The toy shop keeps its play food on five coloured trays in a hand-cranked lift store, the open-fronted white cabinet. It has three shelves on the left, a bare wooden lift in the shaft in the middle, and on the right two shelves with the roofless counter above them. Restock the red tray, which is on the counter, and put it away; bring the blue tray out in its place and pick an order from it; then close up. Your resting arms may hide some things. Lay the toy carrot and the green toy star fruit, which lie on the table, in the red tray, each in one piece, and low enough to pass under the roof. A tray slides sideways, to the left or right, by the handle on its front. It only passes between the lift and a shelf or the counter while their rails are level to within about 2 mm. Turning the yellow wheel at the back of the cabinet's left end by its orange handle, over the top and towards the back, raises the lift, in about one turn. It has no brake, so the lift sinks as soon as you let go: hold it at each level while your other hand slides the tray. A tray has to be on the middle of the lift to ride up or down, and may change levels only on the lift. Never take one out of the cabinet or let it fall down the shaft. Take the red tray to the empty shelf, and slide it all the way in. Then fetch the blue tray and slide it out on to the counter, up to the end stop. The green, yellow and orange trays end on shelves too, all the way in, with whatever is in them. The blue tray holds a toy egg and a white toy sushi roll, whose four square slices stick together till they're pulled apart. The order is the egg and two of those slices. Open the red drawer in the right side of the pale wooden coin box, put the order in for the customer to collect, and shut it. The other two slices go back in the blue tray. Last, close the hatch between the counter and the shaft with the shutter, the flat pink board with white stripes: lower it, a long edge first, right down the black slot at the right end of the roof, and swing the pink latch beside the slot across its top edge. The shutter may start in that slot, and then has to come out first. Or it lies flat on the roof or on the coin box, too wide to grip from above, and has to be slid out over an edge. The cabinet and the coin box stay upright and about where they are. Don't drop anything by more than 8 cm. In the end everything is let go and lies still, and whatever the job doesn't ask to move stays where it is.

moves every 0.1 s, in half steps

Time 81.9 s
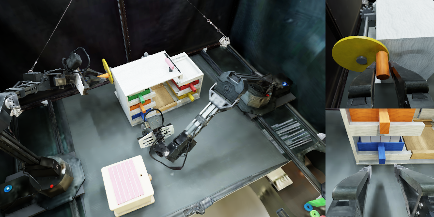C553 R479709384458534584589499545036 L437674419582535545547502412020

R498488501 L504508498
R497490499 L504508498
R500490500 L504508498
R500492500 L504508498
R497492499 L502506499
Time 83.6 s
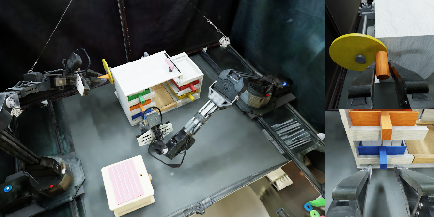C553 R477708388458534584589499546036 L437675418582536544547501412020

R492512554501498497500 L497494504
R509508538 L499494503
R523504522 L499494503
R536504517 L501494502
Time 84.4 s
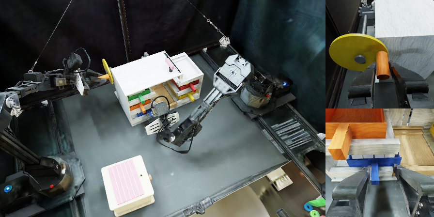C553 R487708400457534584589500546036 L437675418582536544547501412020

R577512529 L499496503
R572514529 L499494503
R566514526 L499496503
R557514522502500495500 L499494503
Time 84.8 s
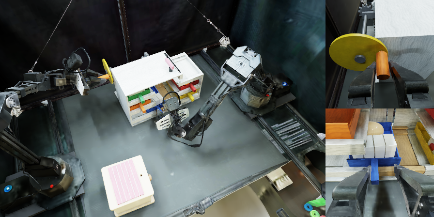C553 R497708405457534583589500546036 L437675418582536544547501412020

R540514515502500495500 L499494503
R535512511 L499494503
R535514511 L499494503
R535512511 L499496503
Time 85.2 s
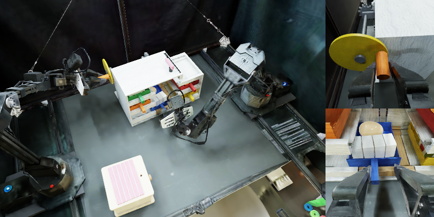C553 R501708407457534583589500546036 L437675418582536544547501412020

R532512510 L499496503
R530514509 L499496503
R527514508 L499496503
R526514506 L499494503
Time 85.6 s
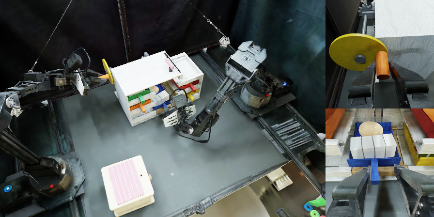C553 R503708408457534583589500546036 L437675418582536544547501412020

R530514509 L499494503
R525514505 L499496503
R519512501 L499492503
R516512500 L499496503
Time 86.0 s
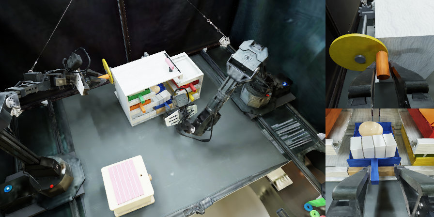C553 R505708409457534583589500546036 L437675418582536544547501412020

R514514501 L499496503
R514514501 L501496502
R514514501
R514514501 L501496502
R514514501 L499496503
R512510501 L499496503
R509510500 L499496503
R509510500
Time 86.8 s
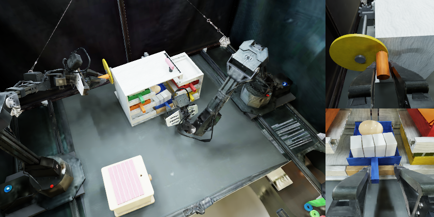C553 R506709409457534583589499546036 L437675418582536544547501412020

R506508499 L499496503
R509510500 L499496503
R510508502
R509510500 L501494502
R507508501
R507508501 L499496503
R507508501 L501496502
R507508501 L501496502
R507508501 L501496502
R506508499
R504506500 L499496503
R502504499 L499496503
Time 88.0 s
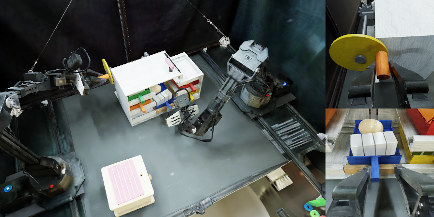C553 R506709409457535584589499546036 L437675418582536544547501412020

R502504499
R502504499
R502504499
R494498497 L498488505
R484492491 L496480509
R478482489 L491470521
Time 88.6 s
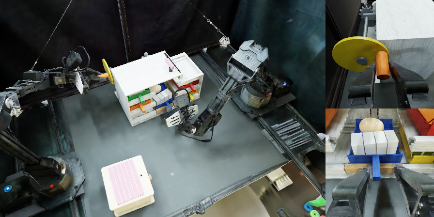C553 R506709408458535584589498546036 L436673419582536544547501412020

R476474488 L486466528
R480470492 L481470537
R486468494 L480480540
R488462499 L476490544
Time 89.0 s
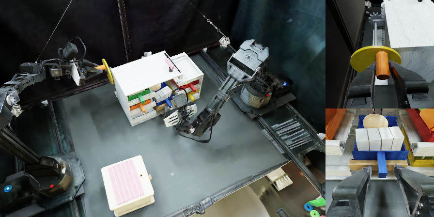C553 R504706407458535584589496546036 L433667426582536545547502412020

R488460499 L474498545
R489458497 L476510544
R490460498 L475520543
R490460498 L477532537
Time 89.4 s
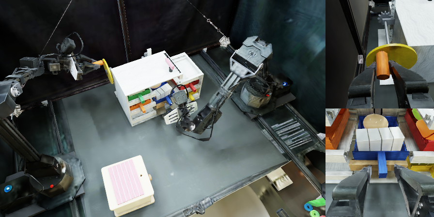C553 R504701407458535584589496546036 L429669433582536544547502412020

R489458497 L480540535
R489458497 L485548526
R490460498 L487554518
R490460498 L495556507
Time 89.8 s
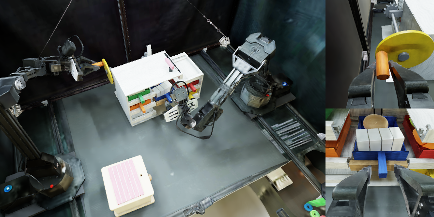C553 R504696407458535584589496546036 L427676438582535544546503411020

R490460498 L499560498
R489458497 L506560486
R488460499 L510560476
R490460498 L515558465493500499500
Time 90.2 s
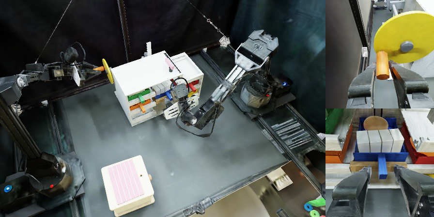C553 R504691407458535584589496546036 L427683437582534546547504412020

R490460498 L523556454493502499500
R489460497 L526544443493502499500
R490460498 L532536437493502499500
R490458498 L535518434494504501500
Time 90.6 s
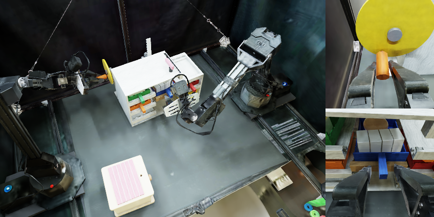C553 R504687407458535584589496546036 L430689431581535546549502413020

R490458498 L534500436
R489468497 L525494453
R490468498 L525482457
R490464498 L524470456
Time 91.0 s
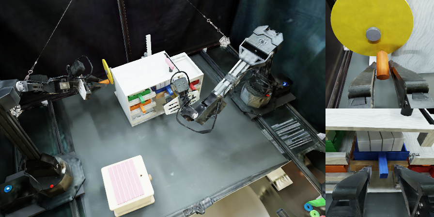C553 R504683407458535584589496546036 L434689424581537544548501412020

R490460498 L525458457
R490458498 L522446461
R490468498 L515456476
R490478498 L508472489
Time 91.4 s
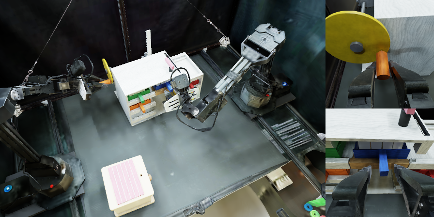C553 R504679407458535584589496546036 L437683419582537543546502411020

R490482498 L503488494
R490484498 L502494495
R492484498 L502496495
R492484498 L502496495
R492486498 L502496495
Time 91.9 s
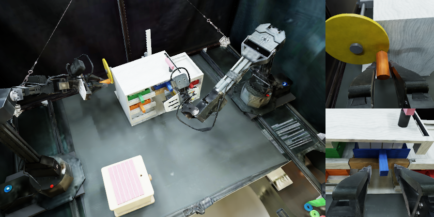C553 R504679407458535584589496546036 L437683419582537544546502411020

R490486498 L502496495
R490486498 L502496495
R490486498 L503496496
R490486498
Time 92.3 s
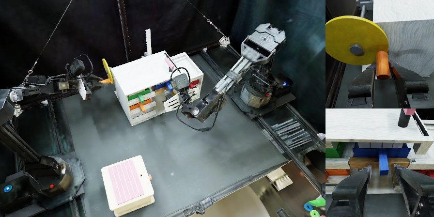C553 R504679407458535584589497546036 L437682419582536544546502411020

R490486498
R493490499
R493488499
R493488499
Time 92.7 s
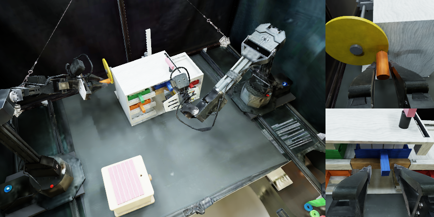C553 R503678407458535584589497546036 L437682419582536544547502412020

R494492501
R496492500
R496494502
R495494498
R496494500
R496494500
R496494500
R496492500
R496494500
R498496501
hold
R498496501
R498496501 L500508500
R497496499 L496514502
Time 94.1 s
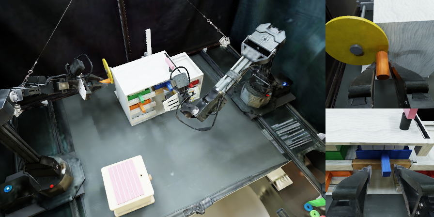C553 R503678406458535584589498546036 L437682419582536544547501412020

L496516505
L497520506
L498518505
L499512503
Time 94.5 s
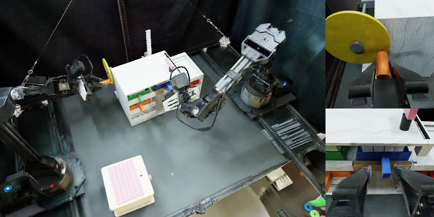C553 R503677406457535584589498546036 L437683419582536544547501412020

L498508501
L499508503
L498508501
L499508503
L498510501
L498508501
L501508502
L498508501
L500508500
L499508503
L500508500
L498508501
L499506503
L499506503
L498508501
L498508501
L500508500
L499506503
L498508501
L498510501
L499508503
L500508500
L498508501
R513502507502502499500 L502504499
R523502517 L501500497
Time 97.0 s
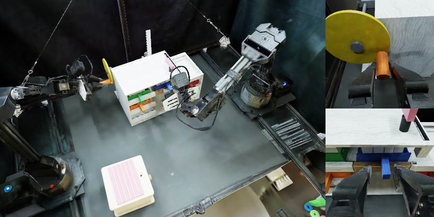C553 R503677407458534584589498546036 L437684419582536544547501412020

R535506522
R539508522
R547508525
R555510527
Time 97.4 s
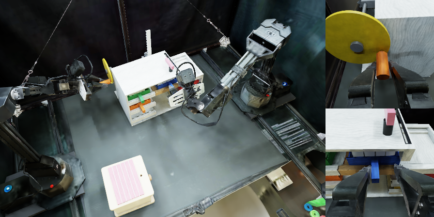C553 R509676411458534584589499545036 L437683419582535544547501412020

R565512529
R572514532
R575516535
R579516537
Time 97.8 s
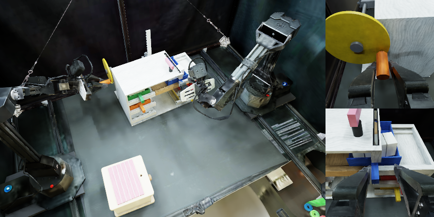C553 R520676417458534584589500545036 L437683419582535544547501412020

R578514535504500495500
R575514535504500495500
R566514530504502495500
R556514524504500495500
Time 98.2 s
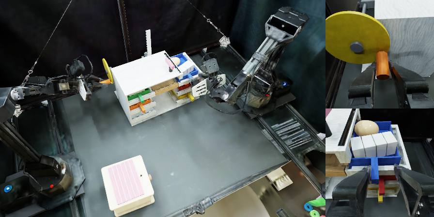C553 R531676422458534584589500545036 L437683419582536544547501412020

R536514517503500494500
R521514509503500494500
R512512489504502495500
R510512476504502495500
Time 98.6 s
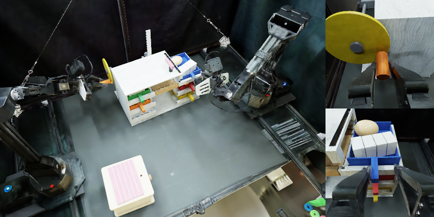C553 R534675423458534584589500545036 L437683419582536544547501412020

R509512470504502495500
R511508469
R511506474
R510506476
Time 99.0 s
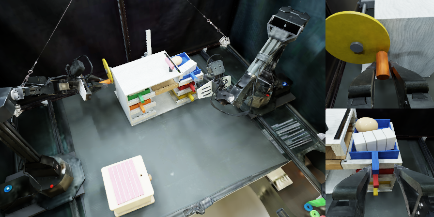C553 R535675419459534584590499544036 L437683419582536544547501412020

R509508479
R508506480
R508506480
R508508480
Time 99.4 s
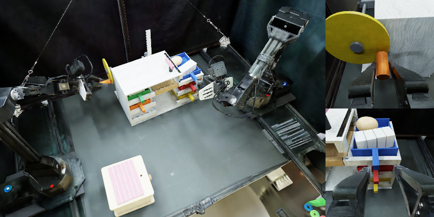C553 R537674416459534585590499544036 L437683419582536544547501412020

R507508483
R505510488
R502512492
R502510495
R502510495
R501510493
R501512493
R502512495
R502512495
R502512495
R502512495
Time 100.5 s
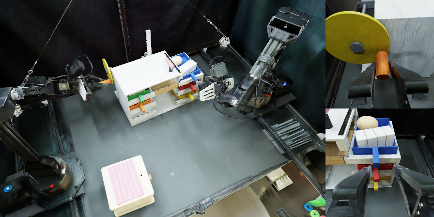C553 R537674415459534585590499544036 L437683419582536544547501412020

R502512495
R502508495
R503504496
hold
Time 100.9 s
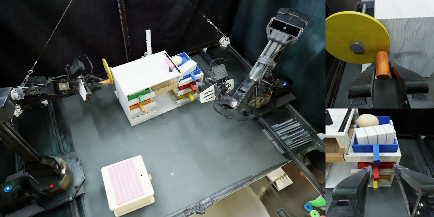C553 R537675414459533585590498544036 L437683419582536544547501412020

L500504500
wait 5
R485508476499486498500 L496510505
R469514451499474498500 L495516507
R467512447497472499500 L496518509
